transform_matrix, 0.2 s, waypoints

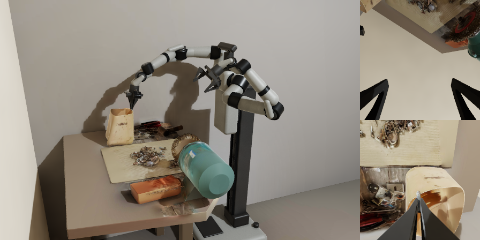R 576 -64 236, 21 10 -97, 98 1 21, 4. L 279 255 419, 79 -1 -61, -32 84 -44, 89. Camera 918 1698 806, -32 -88 -34, -94 34 0
right matrix: -0.026 0.978 0.206 0.576 0.995 0.006 0.095 -0.064 0.092 0.207 -0.974 0.236; gripper: 0.004
left matrix: -0.519 -0.323 0.791 0.279 -0.543 0.840 -0.013 0.255 -0.661 -0.436 -0.611 0.419; gripper: 0.089

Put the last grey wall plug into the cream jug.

right matrix: -0.112 0.973 0.201 0.588 0.992 0.096 0.087 -0.094 0.066 0.209 -0.976 0.237; gripper: 0.000
left matrix: -0.519 -0.323 0.792 0.279 -0.542 0.840 -0.013 0.255 -0.661 -0.436 -0.611 0.419
